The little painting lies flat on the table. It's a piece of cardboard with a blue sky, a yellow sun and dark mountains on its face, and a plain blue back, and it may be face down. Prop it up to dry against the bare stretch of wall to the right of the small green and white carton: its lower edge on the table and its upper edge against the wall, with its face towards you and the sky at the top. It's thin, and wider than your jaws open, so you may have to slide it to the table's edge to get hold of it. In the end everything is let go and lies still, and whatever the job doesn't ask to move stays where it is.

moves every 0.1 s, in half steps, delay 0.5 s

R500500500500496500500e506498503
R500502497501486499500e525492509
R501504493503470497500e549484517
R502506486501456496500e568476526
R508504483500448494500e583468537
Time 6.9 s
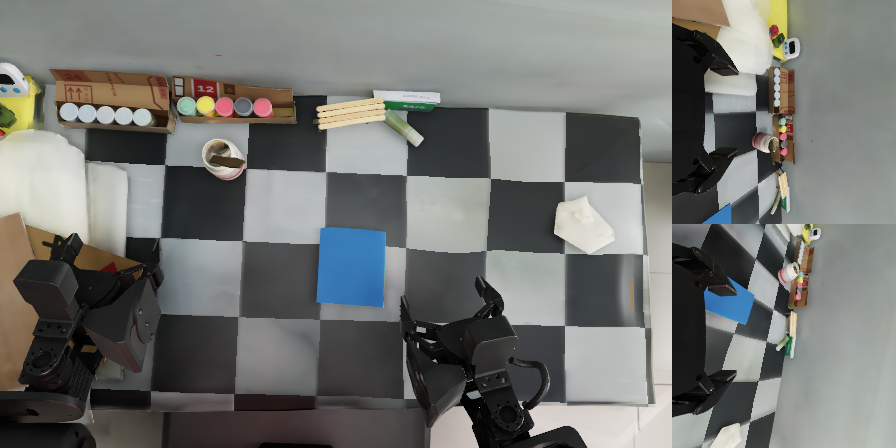C585 R543680245481558579597501523105e577615125 L430680261507558581600499492105e427637134

R510500477500440494500e589462548
R515498471498436493500e589456556
R522496466495434490500e586452563
R524492465494436489500e576452568
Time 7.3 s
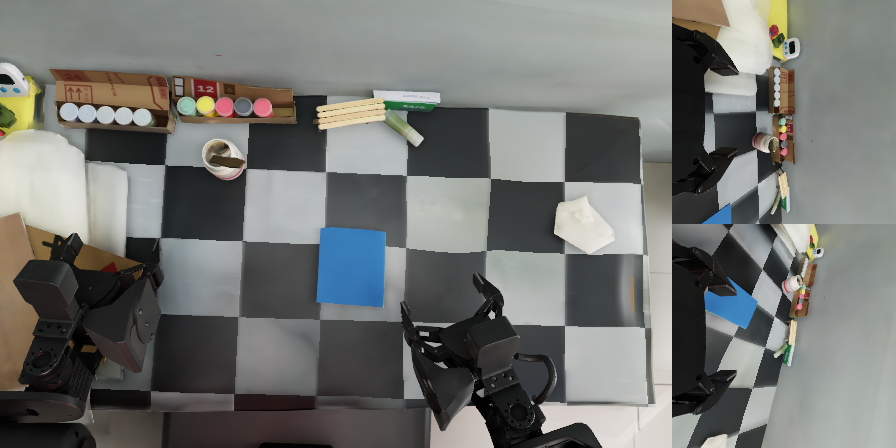C585 R542679244468557576592500539105e584612128 L430680261507558581600499492105e427637134

R527490467494442489500e564454566
R525488472494450492500e550460561
R523490480495462493500e535470548
R516494488497476495500e520482529
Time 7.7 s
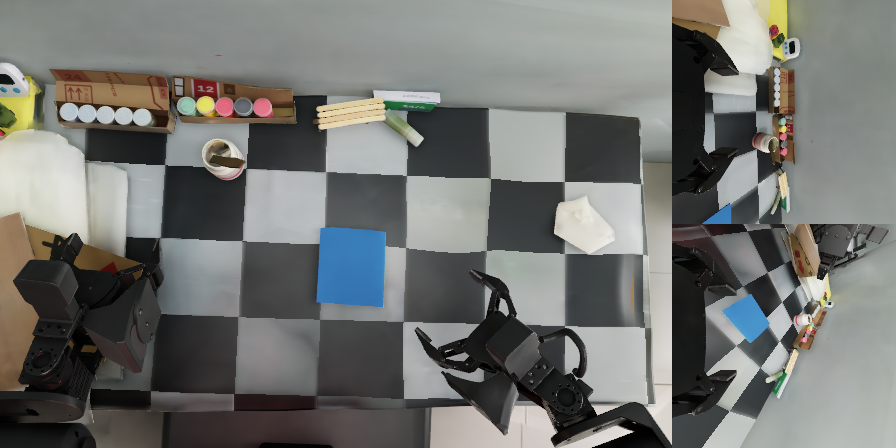C585 R542679238440559554566498575105e600605137 L430680261507558581600499492105e427637134

R507500495499490499500e508492512
hold
hold
hold
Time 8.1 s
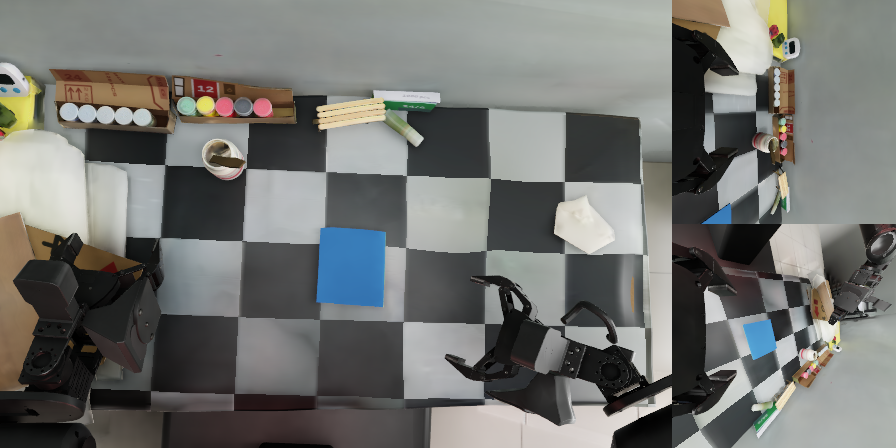C585 R546676232428565524531499595105e612597149 L430680261507558581600499492105e427637134

hold
L509502505500500497500e502502504
L538508518501502493500e504510517
L578516535501502484500e509518535
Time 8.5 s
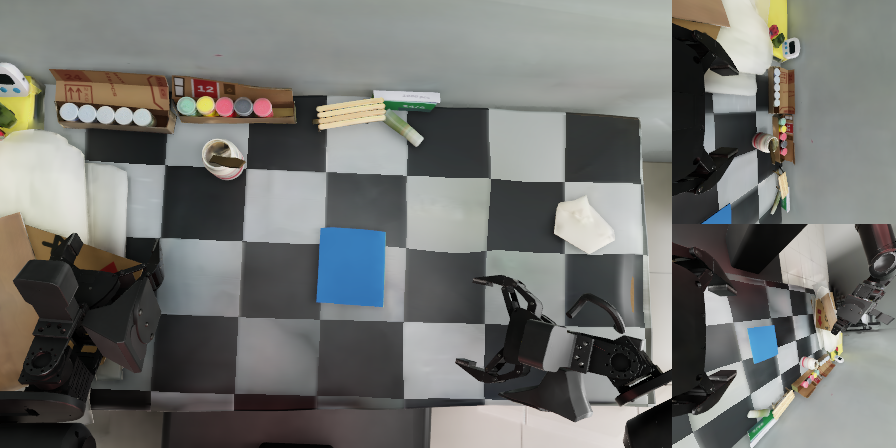C585 R548676231427566518524500597105e615595153 L430680261507558581600499492105e427637134

L620518552503504476500e513526555
L655518561501508472500e515528570
L684520558497512470500e519530584
L704514551494516473500e519526595
L714514537490518478500e520522604
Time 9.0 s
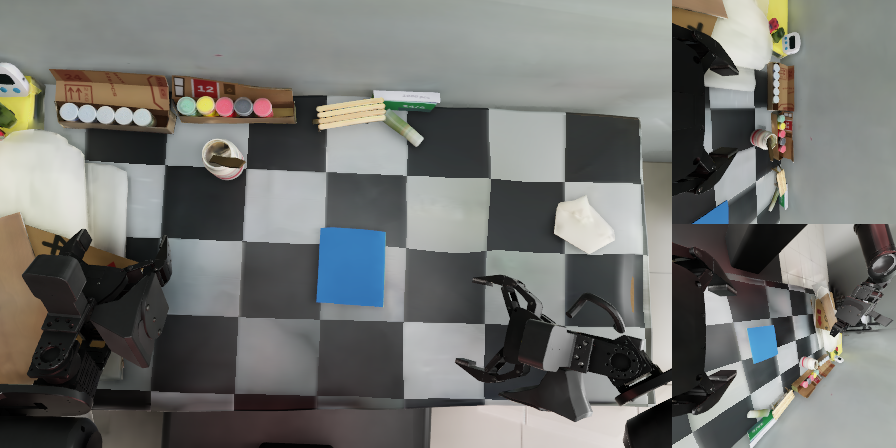C585 R548676231427566518524500597105e615595153 L435681264509558581600496492105e428639137

L713518517486520485500e522514611
L699526496484520494500e522506611
L670536481482520505500e519496611
L634550470482520517500e519488608
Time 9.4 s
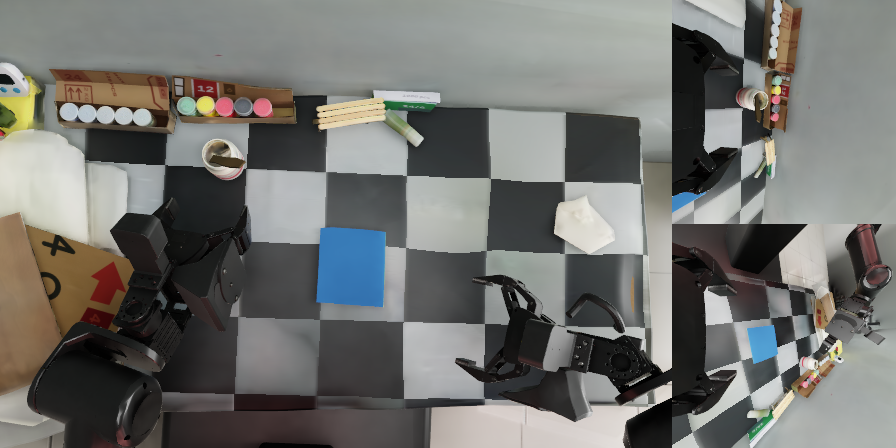C585 R548676231427566518524500597105e615595153 L468685275525555580596476487105e431644151

L592562470484516526500e517482601
L549568472486512533500e515476591
L513568482491508535500e511474580
L487560494493504534500e508474569
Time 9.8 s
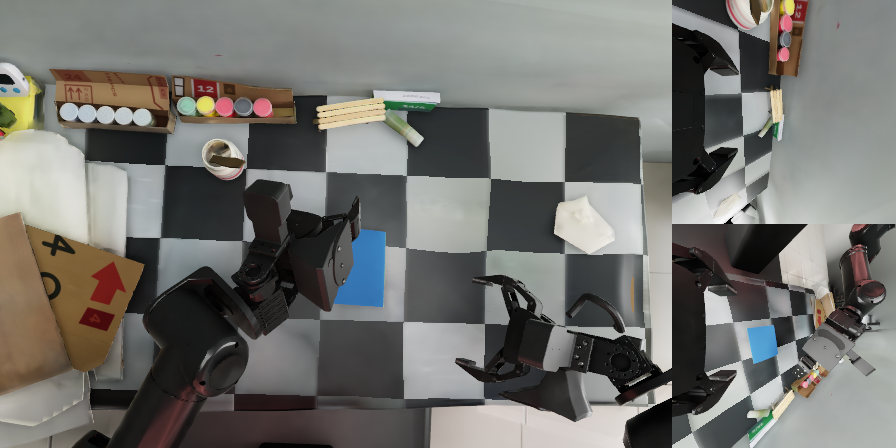C585 R548676231427566518524500597105e615595153 L509689278539560570592465479105e435646173

L470550500496502534500e507476555
L469534507499500526500e505482539
L478520507501500514500e503488524
L490508505502500507500e500496508
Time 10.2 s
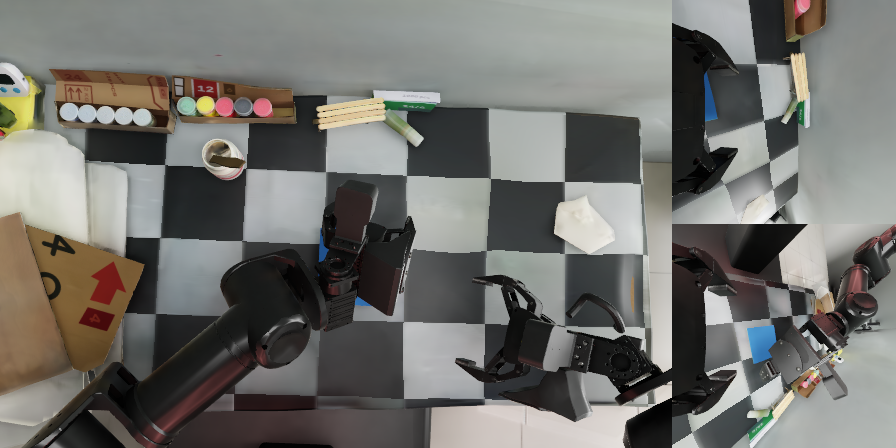C585 R548676231427566518524500597105e615595153 L525701272532575558594480474105e438643192

L497502500
hold
hold
hold
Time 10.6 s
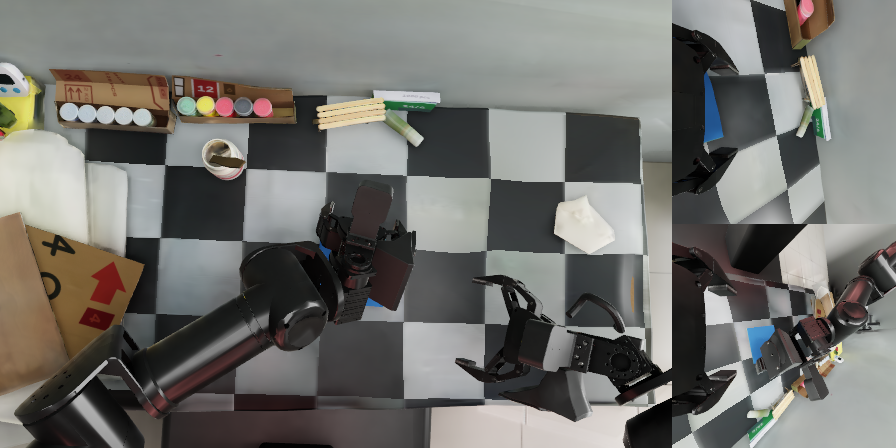C585 R548676231427566518524500597105e615595153 L520710272517581556597498474105e440639203

R500500500500500500460 L501508499500500500460
R500500500500500500460 L501514499500500500460
R500500500500500500460 L498514496499500499467
R500500500500500500461 L500514497500500500487
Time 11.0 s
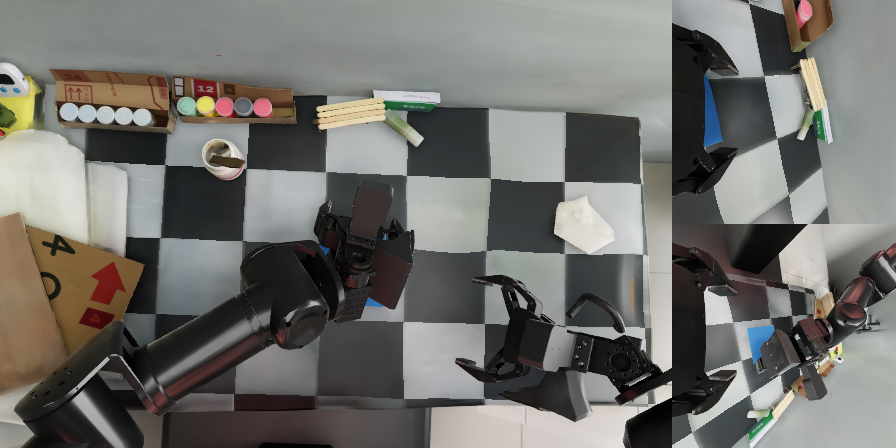C585 R548676231427566518524500597105e615595153 L520711272515581556597500474105e440638203

R500500500500500500475 L499514499
R500500500500500500486 L500510497e496494513
L501510499e497492516
L496512504
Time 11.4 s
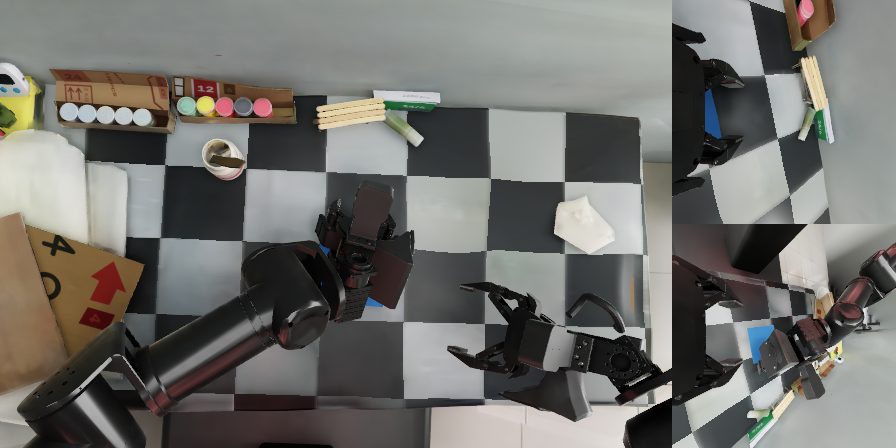C585 R548676231427566518524500597072e615595153 L520712272515581556597500474072e440638203

L497510500
L499504499
L497504497
L497504497
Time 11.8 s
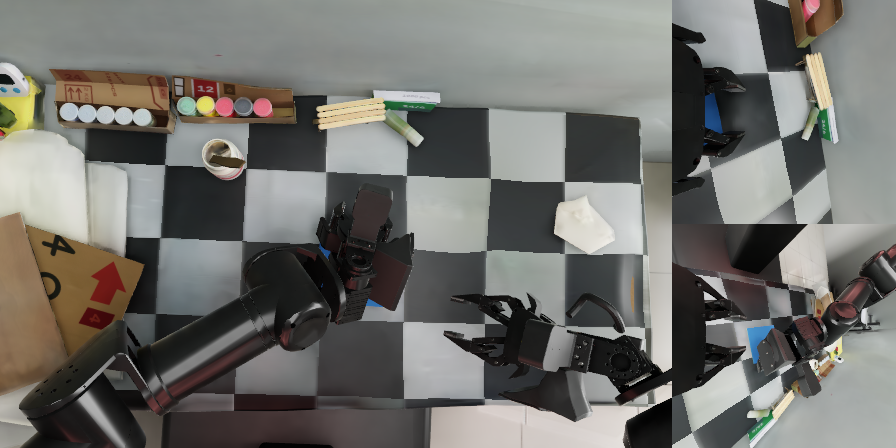C585 R548676231427566518524500597041e615595153 L520714271515581556597500474065e441638204

L497504497
L497504497
L497504497
L497504497
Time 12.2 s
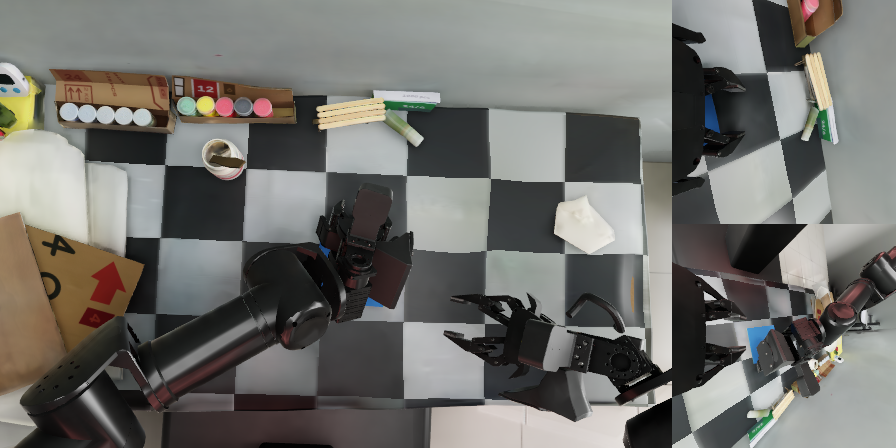C585 R548676231427566518524500597041e615595153 L520715272515581557597500474065e441637205

L497504497
L499504499
L499504499
L497504497
L499504499
L498504485
L497504470497502500500
L502504462496506502500
L506504460496508502500
L508504459496508502500
L508504459496508502500
L508504459494510500500e485498502
L505504459494510500500e483498507
L502504462496510502500
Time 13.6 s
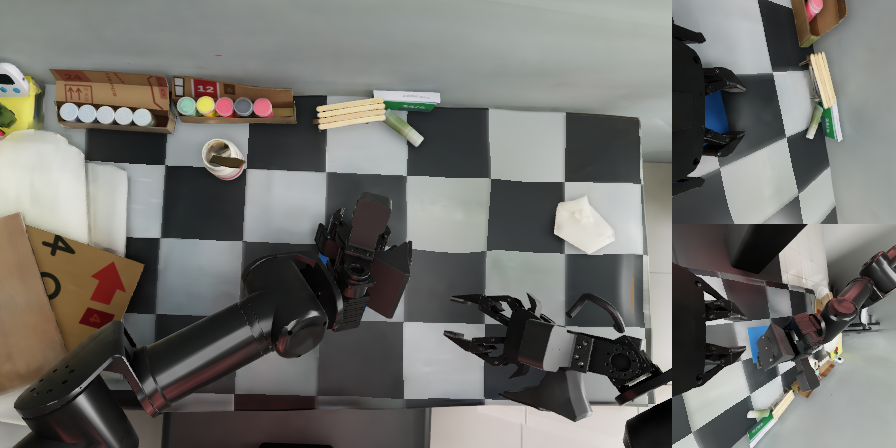C585 R548676231427566518524500597041e615595153 L520715267516581556596500472065e438638204

L504504460496510502500
L502504459496510502500
L501504457496510502500
L498504458496510502500
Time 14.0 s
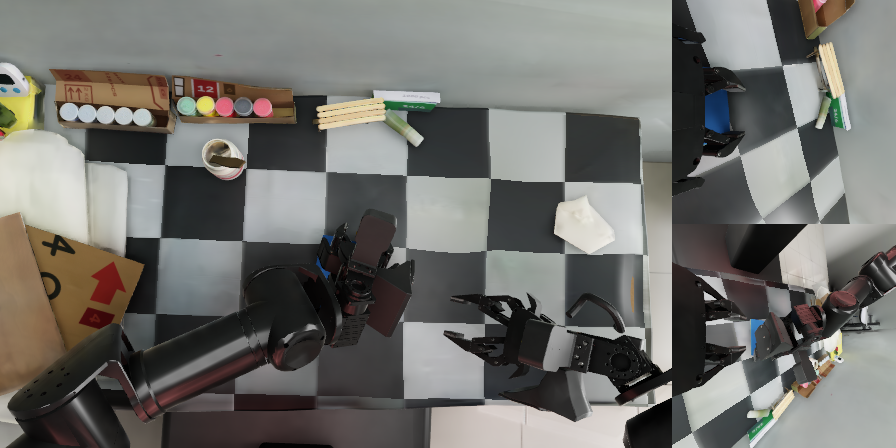C585 R548676231427566518524500597041e615595153 L521715260519583553594500467065e436639203

L498504458496510502500
L498504458496510502500
L498504458496510502500
L496504459496510502500
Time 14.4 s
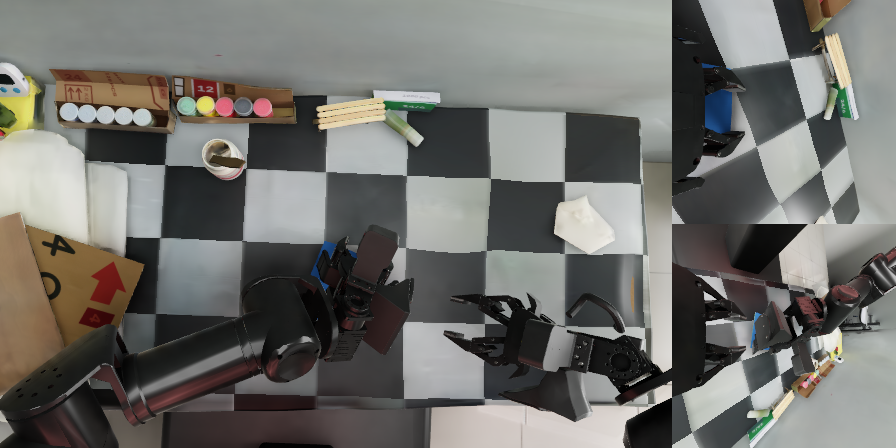C585 R548676231427566518524500597041e615595153 L521715254521584550592500461065e433639202

L494504459496510504500
R497500500 L494504459497510503500
R492498500 L494504459497512500500
R487498499 L492504461497514500500
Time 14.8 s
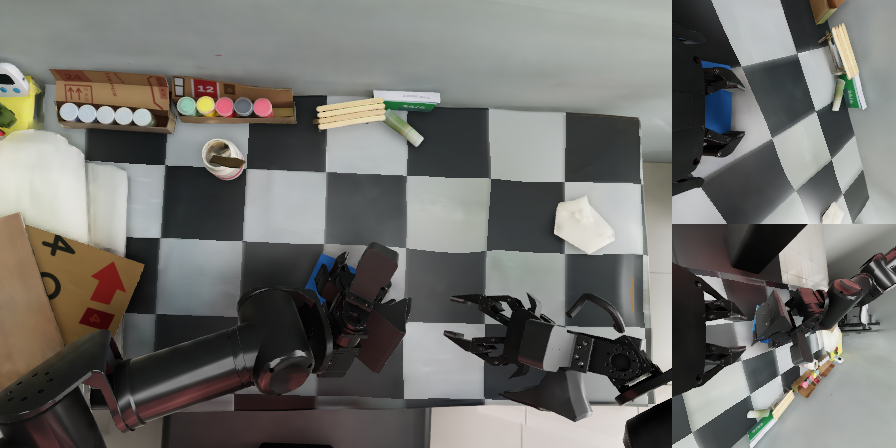C585 R548676231427566518524500597041e615595153 L521715247524585547589500455065e430639201

R486500501 L491504459499516501500
R486500501 L489504461499518501500
R487500502 L489504461499518501500
R487500502 L488504462499516501500
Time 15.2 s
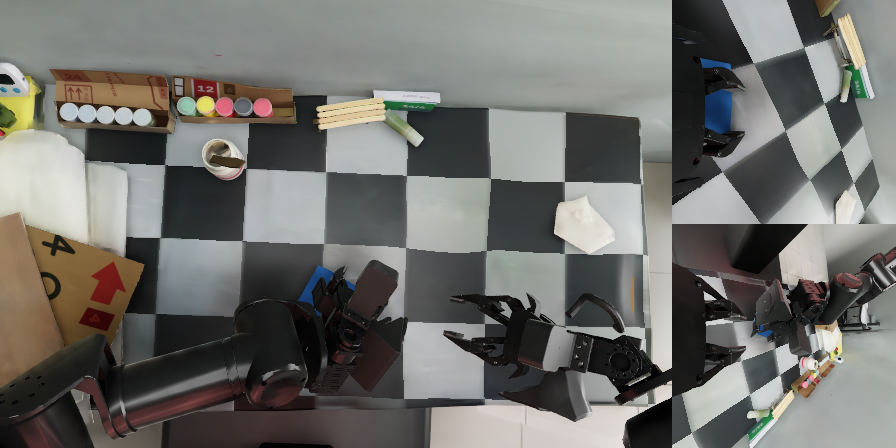C585 R547676231427566518524500597041e615595153 L520715240526586544586500449065e427639200

R487500502 L487504461499516501500
R486500501 L485504463499518501500
R487500499 L484504464499518501500
R489500501 L481504464499516501500
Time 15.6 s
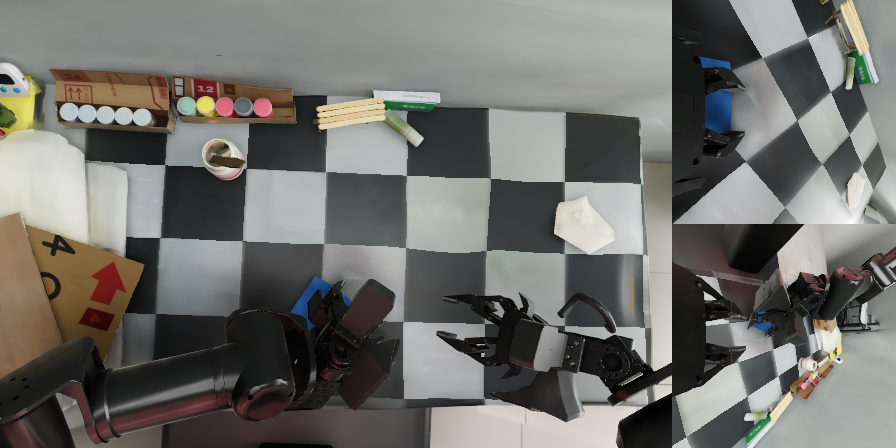C585 R545676231427565518524500597041e615595153 L518715233530586541580500440065e423639200

R487500502 L481504464499516501500
R487500502 L480504466500514503500
R500500500 L500500500500500500500
R500500500 L500500500500500500500
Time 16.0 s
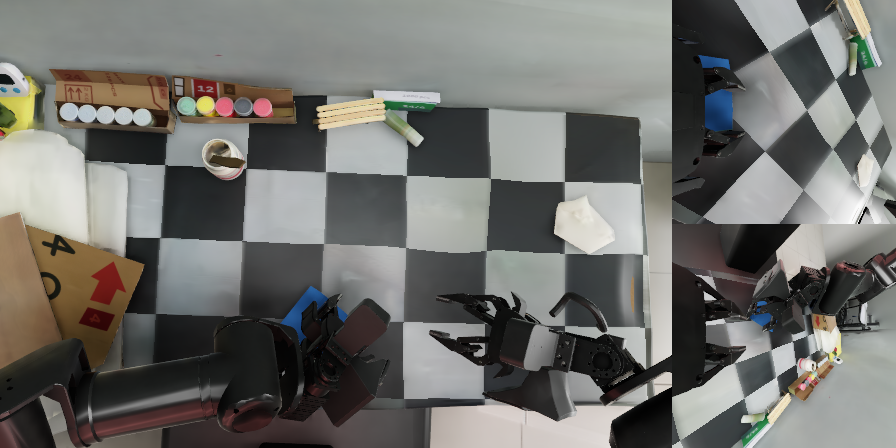C585 R542676231427565518524500597041e615596154 L516715227535586537573500432065e418638200

L505500510
L503500505
L503500505
L500500506
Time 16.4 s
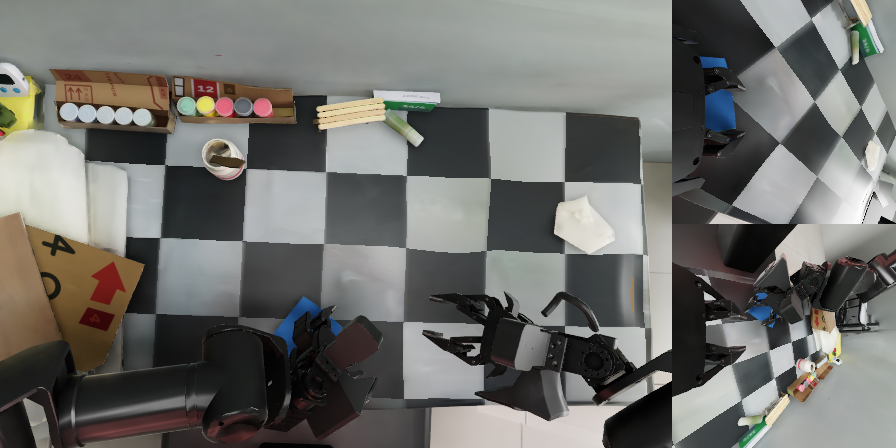C585 R540676231426565518524500597041e615597155 L513715222537586534567500426065e414636200

L500500506
L505496510
L509490516
L499490528504492498500
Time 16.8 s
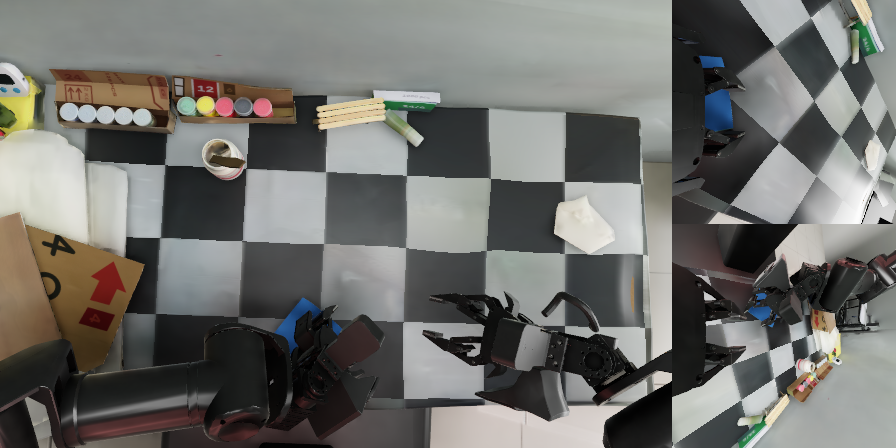C585 R540676231427565518524500597041e615597155 L514715222537586534567500426065e415636201

L488490537505484497500
L482496535504484496500
L485496532504484496500
L491500519503490497500
L497504506
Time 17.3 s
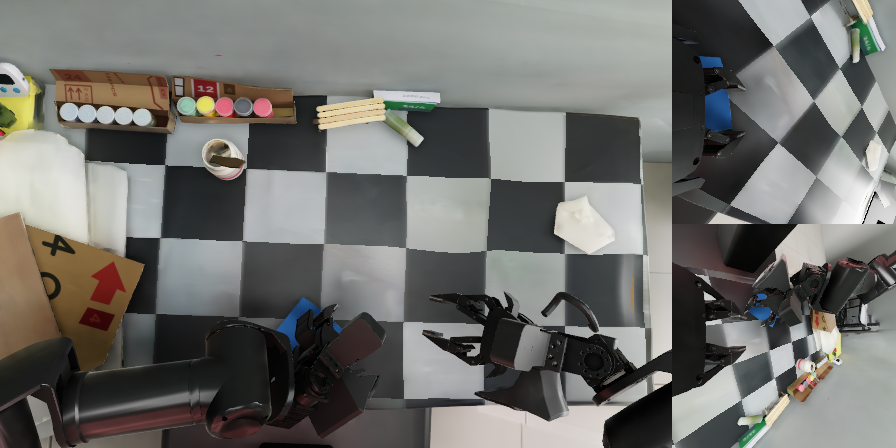C585 R540676231427566518524500597041e615597155 L514715223537587534568500426065e415636201

L490502493
L481502483
L476502476500496500500
L476502473
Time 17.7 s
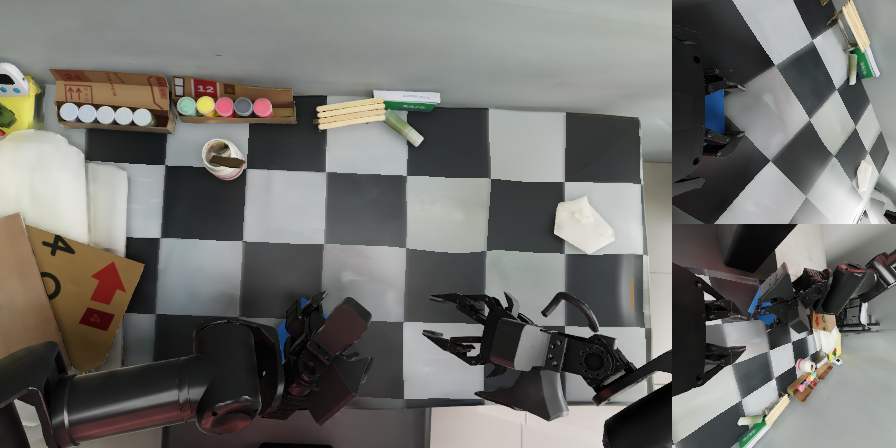C585 R540676231427566518524500597041e615597155 L510715229534585539575500434065e413636199

R497500500 L477502471500498500500
R496500499 L477502471500496500500
R494500500 L477502471
R496500502 L477502471499498501500
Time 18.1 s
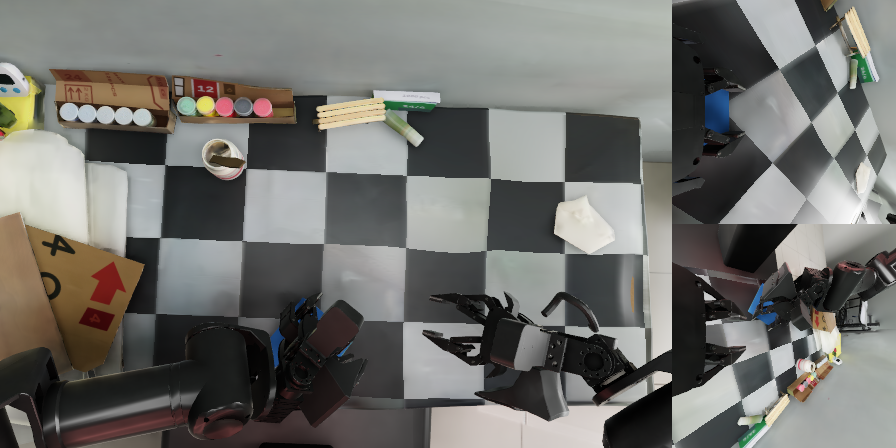C585 R540676231427566518524500597041e615597155 L507715228535585541576500435065e410636197

R496500502 L477502471499496501500
R494500500 L477502471
R494500500 L479502470500498500500
R494500500 L477502471500496500500
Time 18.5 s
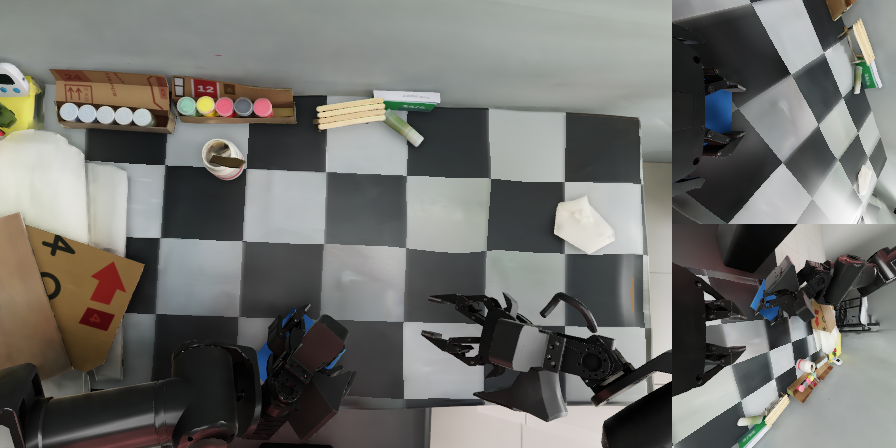C585 R540676231427566518524500597041e615597155 L503715223534584542578500437065e405636193

R493500502 L479502470
R493500502 L480502469
R494498500 L480502469
R496500502 L480502469
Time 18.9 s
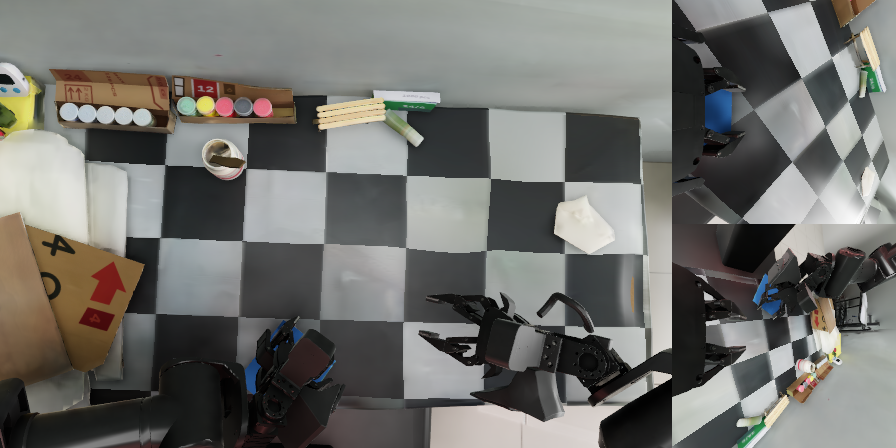C585 R539676231427566518524500597041e615597155 L498715218533584543579500439065e401635190

R494500500 L479502470
R494500500 L479502470
R494500500 L480502469
R496500502 L480502469
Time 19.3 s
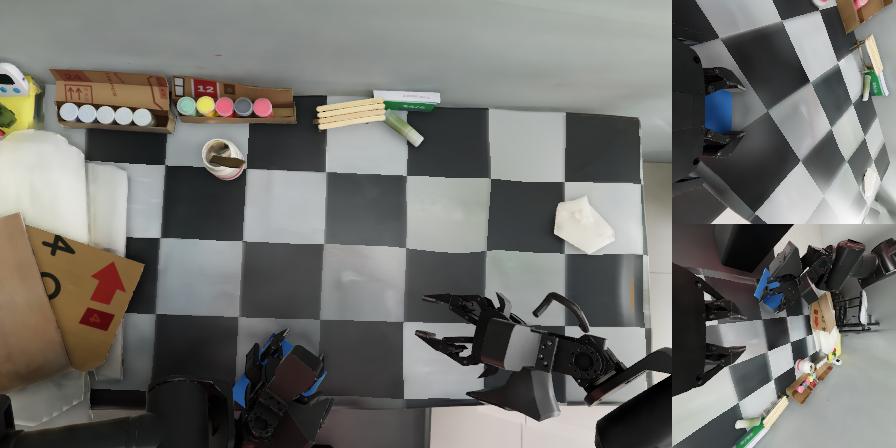C585 R537676231427566518524500597041e615597156 L494715213532584543580500440065e398634186

R496500502 L488480481501490490481
R494500500 L495458493504478477481
R494500500 L495454493505476470487
R494500500 L484466485502476467500
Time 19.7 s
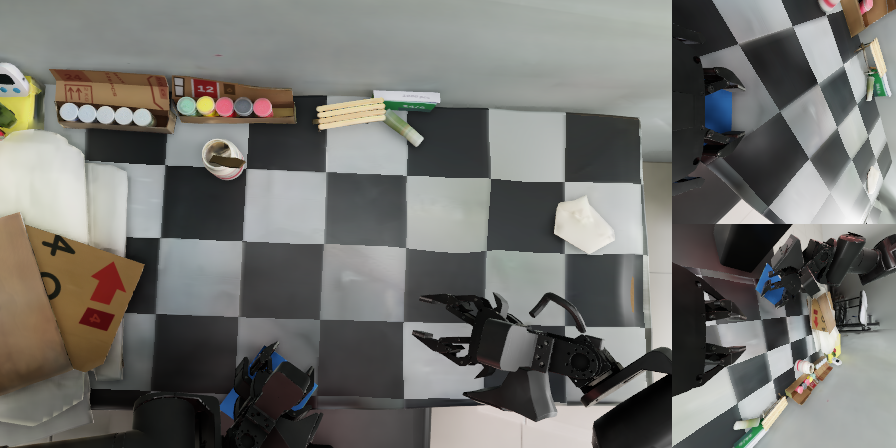C585 R536676231427566518524500597041e615598156 L490715207532584543580500440065e394632183

R494500500 L472476480502476467500
R494500500 L469480478504478469500
R496500502 L469482475504478469500
R496500502 L469484475502478467500
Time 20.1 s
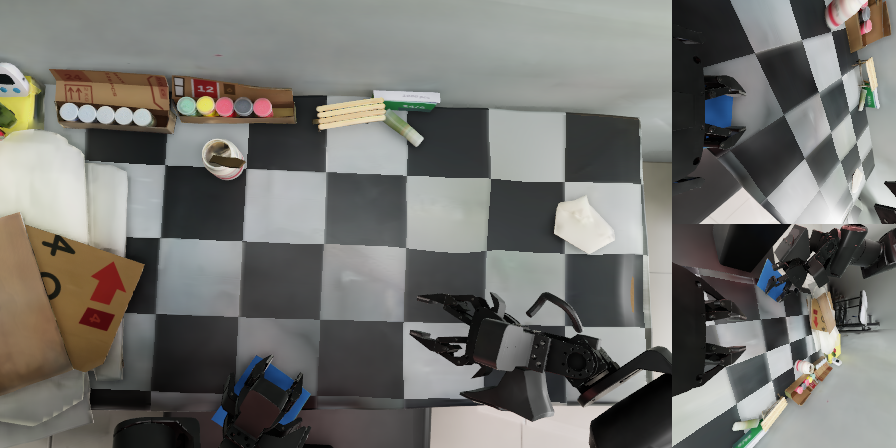C585 R535676231427566518524500597041e615598156 L487711204536580548585492449048e388629177

R494500500 L470488473501480469500
R494500500 L470490473501480469500
R494500500 L471492469501482469500
R494500500 L471496466500482467500
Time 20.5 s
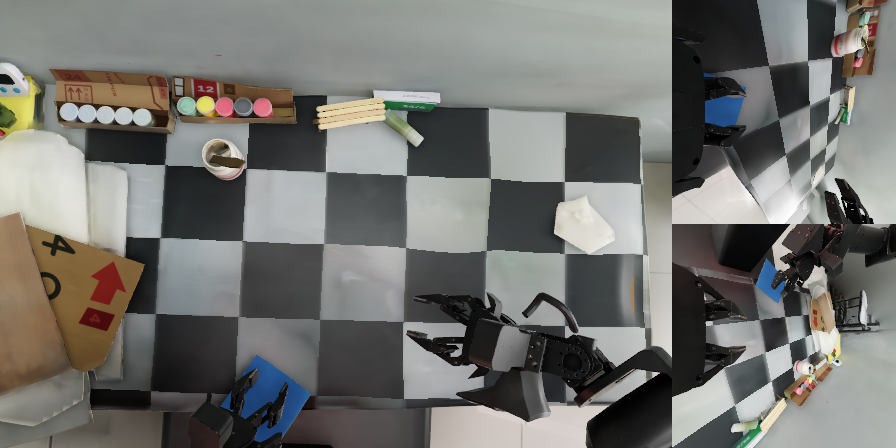C585 R534676231427566518524500597041e615599156 L481705200546568557588472463046e382624167

R494500500 L477498463500484467500
R496500502 L478500462501484466500
R496498502 L479504457500486465500
R493498502 L480508453498488466500
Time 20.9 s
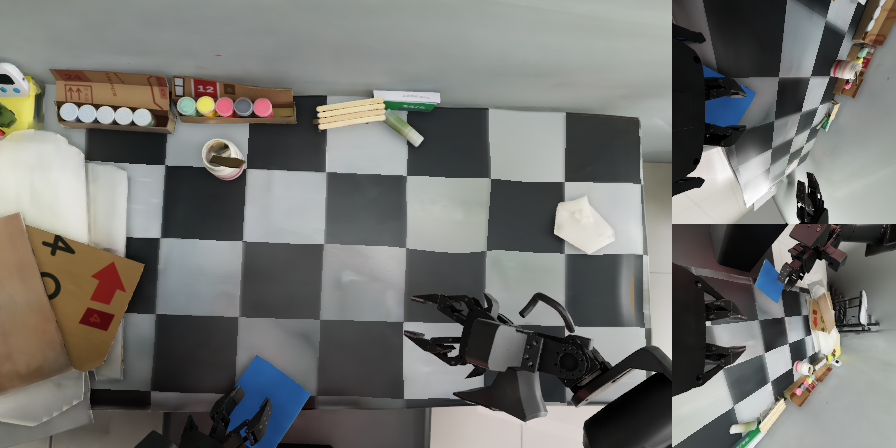C585 R533676231427566518524500597041e614599157 L475702195552556565583451475046e381622158

R493500502 L480508453498488466500
R494500500 L482506454500488465500
R494500500 L484508458500488465500
R494500500 L484512467500488465500
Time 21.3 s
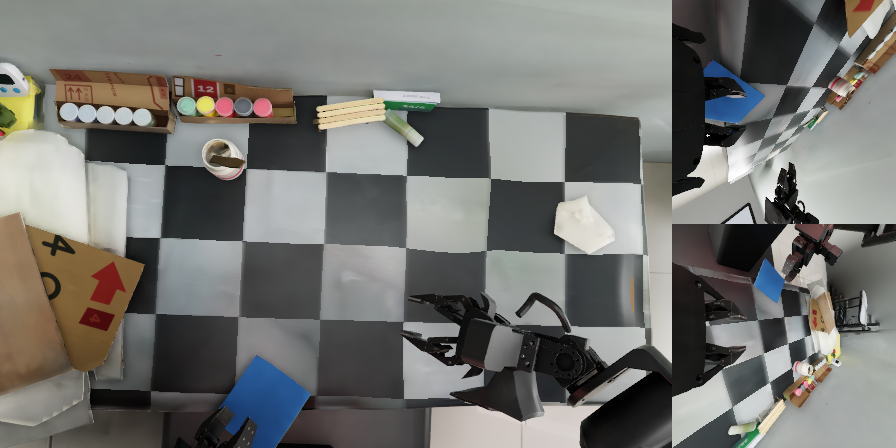C585 R532676231427566518524500597041e614599157 L470701187557541571570430484046e385624151

R496500502 L489522477498490463500
R496500502 L489532485498492463500
R496500502 L493540496500494467500
R494500500 L495542503499496475500
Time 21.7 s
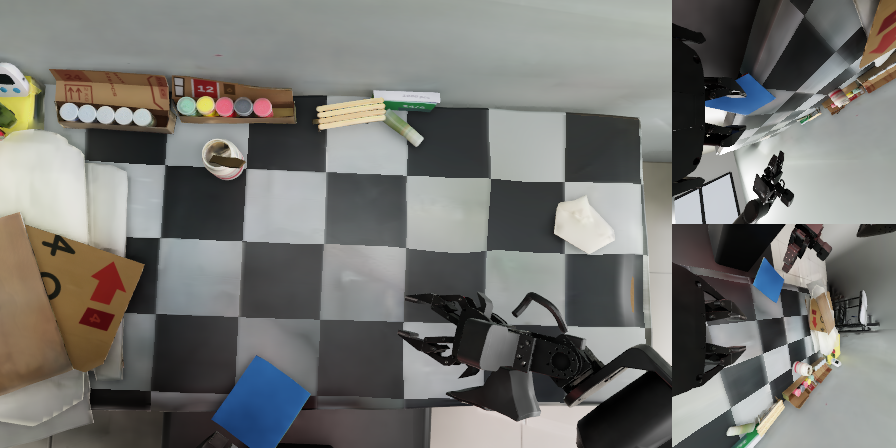C585 R531676231427566518524500597041e614600158 L466703176560526575549414490046e391626144

L497536506499496480500
L498528509501498484500
R499500501 L499524507501498487500
L498520509501498490500
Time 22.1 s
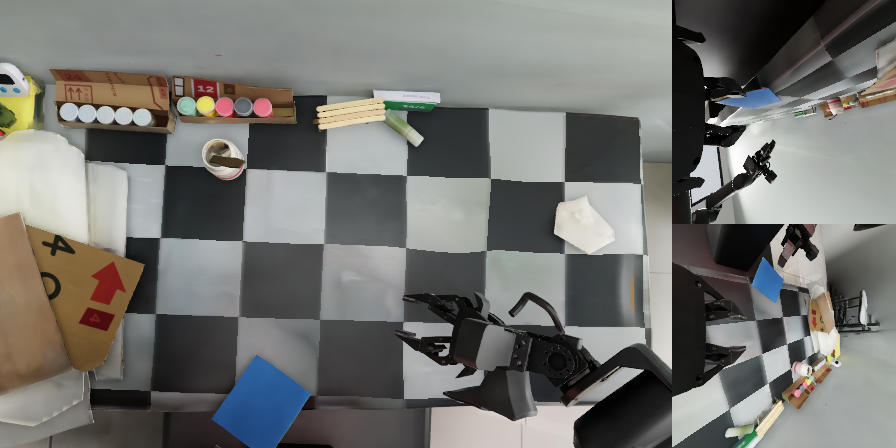C585 R530676231427566518524500597041e614600158 L464707170561510579523403494046e398629140

L502516507501500490500
R497500500 L500514508501500490500
L500514508501498493500
L502514507501498493500
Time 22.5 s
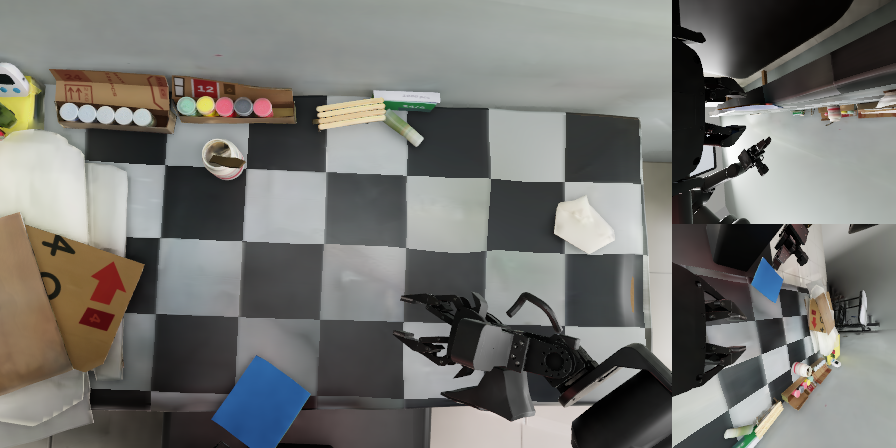C585 R530677231427566518524500597040e614601158 L463714170561502580508400496046e406634140

L502512507501500493500
L499506507
L499502507
L503500505
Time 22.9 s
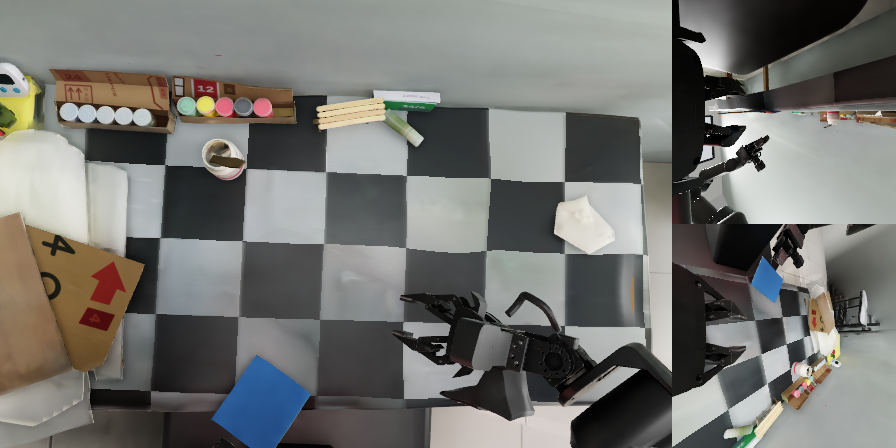C585 R529677231427566518524500597040e614601158 L463717170560497580500400496046e412637142

L503500505
L503498505
L503498505
L503500505
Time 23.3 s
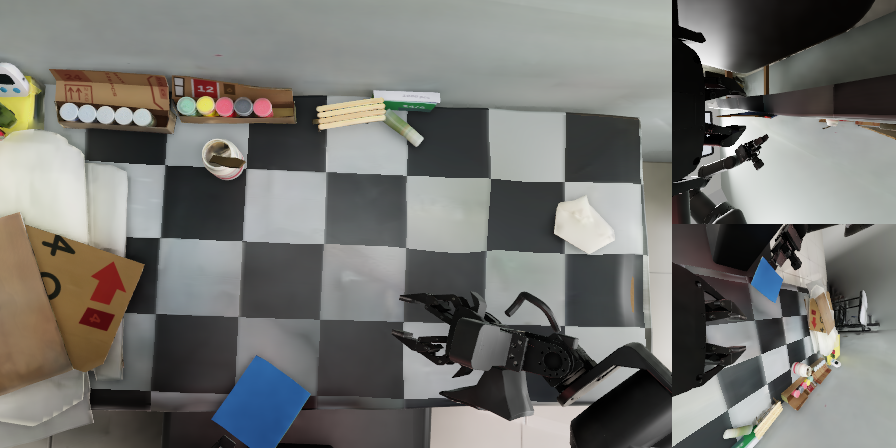C585 R529677231427566518524500597040e614601158 L463718170560495580497400496046e416639143

hold
hold
hold
hold
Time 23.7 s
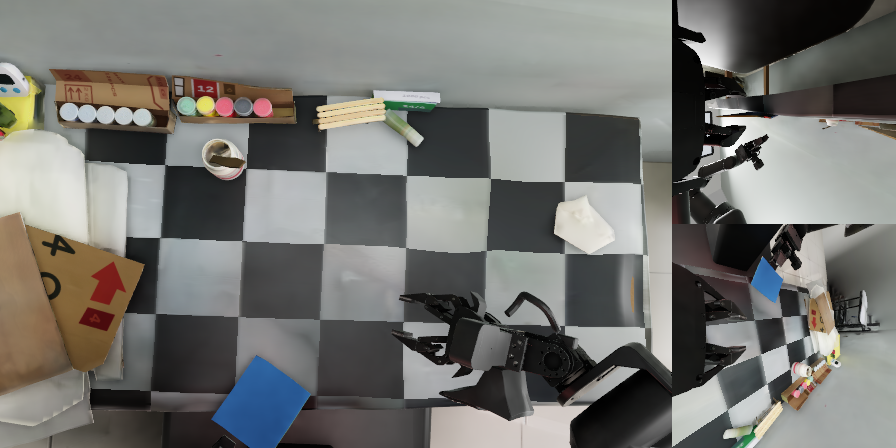C585 R529677231427566518524500597040e614601158 L463718170560495580497400496046e417639143

L515488513496498502483
L531476528492498506483
L540476533492498503471
L543484533493498502479
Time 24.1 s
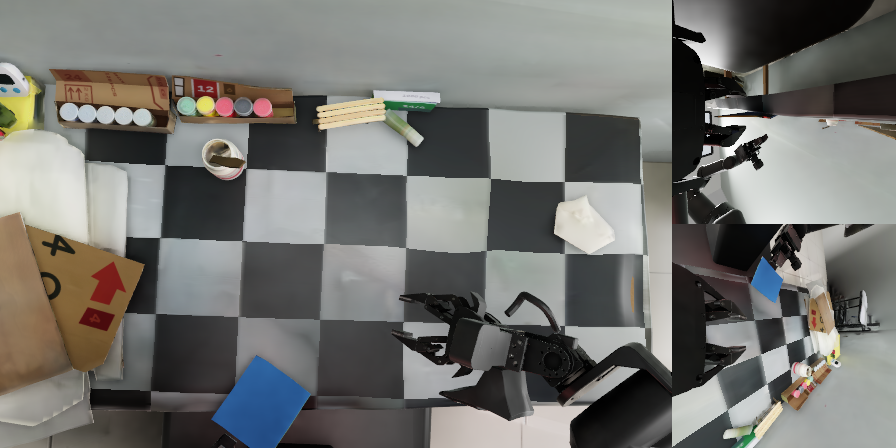C585 R529677231427566518524500597040e614601158 L463718171560495580497400495046e416639143

L524494521497498500475
L506496508500498500484
R492494509512490495500 L500500500500500500494
R484486518525482490500
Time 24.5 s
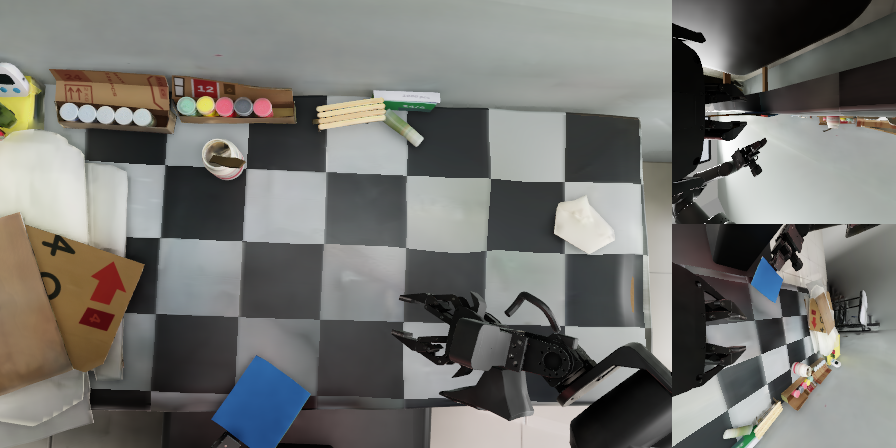C585 R529677231427566518524500597040e614601158 L467717175559500580501400500029e410637143

R481482518527480494500 L502474510
R482484514522482496500 L501446520497500500500
R488490513518484495500 L504430522
R485488514518484495500 L513436533492496490498
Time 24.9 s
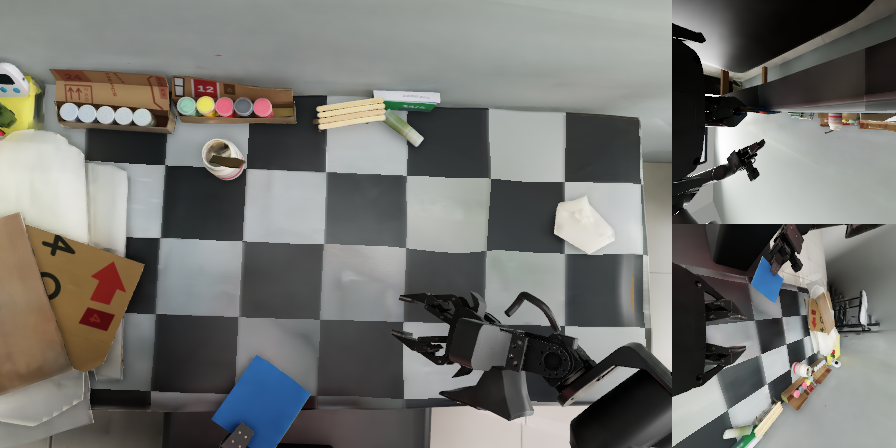C585 R529677231427566518523498597040e614601159 L471715178559502581501400501002e407636143

R485488514520486496500 L518444546487496488498
R485486514520486496500 L519446554487496488498
R490492508511490497500 L512460538492498490498
R489490509513490498500 L513464539491498489498
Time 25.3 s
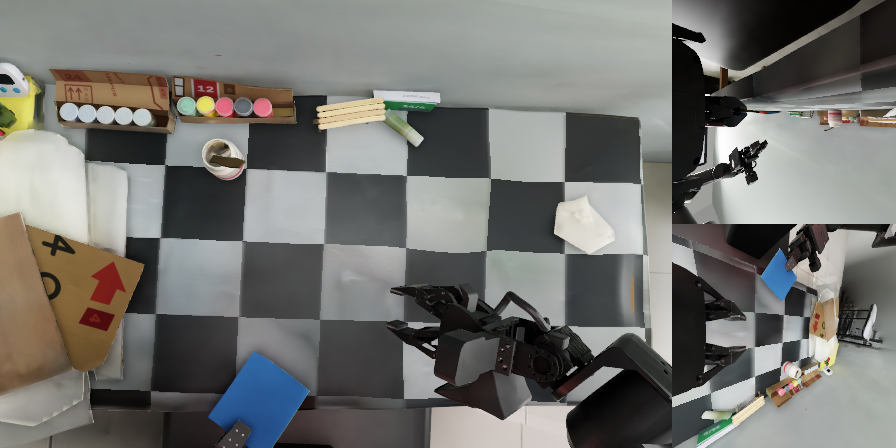C585 R526674235428567520509480598040e616600163 L470709181559503581502400502002e401633144

R488490511517486496500 L514464550485498489498
R488488513518484495500 L516454563487496488498
R492492509512490495500 L511466542492496490498
R492492509514490496500 L512472543491496489498
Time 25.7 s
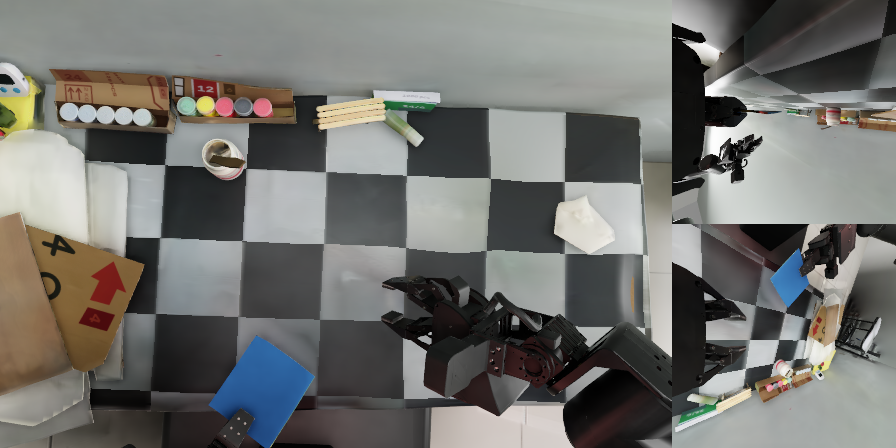C585 R524672237429567522499468595040e616600167 L473699190557507582496401511002e392628146

R488490511517486496500 L514478556484496488498
R488490513518486495500 L517468571485496487498
R492494509511490497500 L511476548490498491498
R489492509511490497500 L511482548490498491498
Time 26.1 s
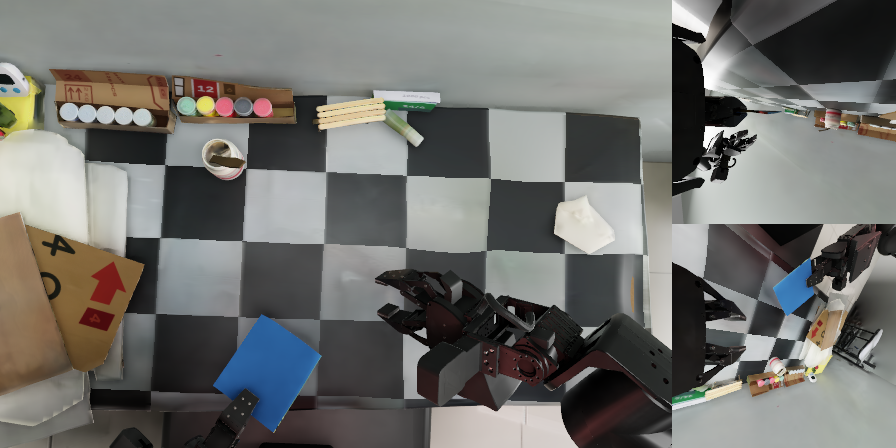C585 R522670239429566523489457590040e617600170 L476692199556510582489403520002e387625149

R489494512515488495500 L515488559484496488498
R486492512518486495500 L517480574485496487498
R490494508513490498500 L514484553491498489498
R486496509513490498500 L514484553491496489498
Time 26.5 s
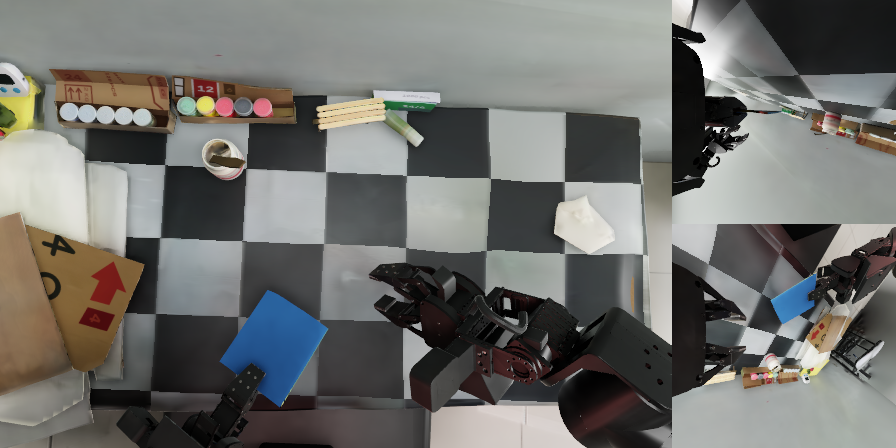C585 R520668242429566524480448583040e617601173 L478688210555514582481406529002e385624152

R484500512515486495500 L516488560484496488498
R481500512515486495500 L517480571485496487498
R486500512513490498500 L511484553490498491498
R482508511510492498500 L512486543492498490498
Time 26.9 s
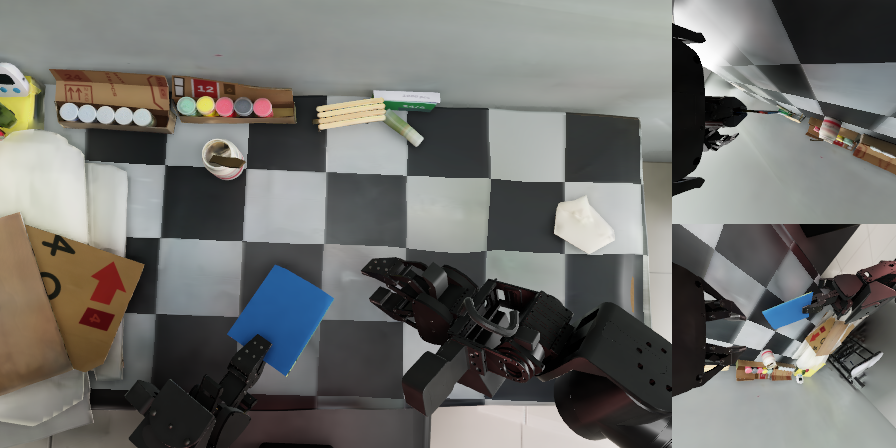C585 R518667244429566526472440575040e616602175 L481686221555519581474412539002e384625156

R479514511510494498500 L512490538490498491498
R478514507507494498500 L509488538491498492498
R482512505506494500500 L507490531494498495498
R485510505506496500500 L508492524496498496498
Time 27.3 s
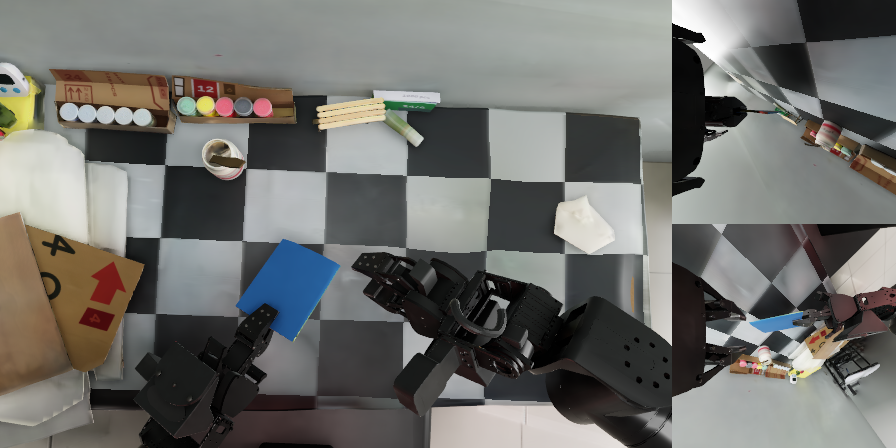C585 R515667246429565527464434565040e615605177 L484684232555524580466419547002e385626160

R490508505504496498500 L507494519496498496498
R490506502 L504494517
R492506503503498500500 L504494514497500497498
R490506502 L505496512
